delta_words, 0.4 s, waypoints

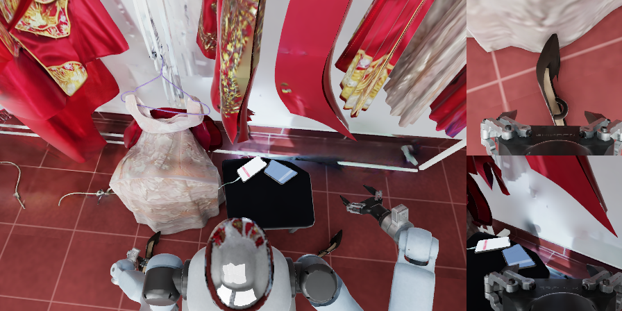R 449 1024 311, -32 58 75, 92 -1 40, 104. L -530 1641 117, -1 96 29, 91 13 -40, 104. Camera 1747, -1 91 41, 100 1 0

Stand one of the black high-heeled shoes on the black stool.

L right 4 down 68 away 28 tipleft 1
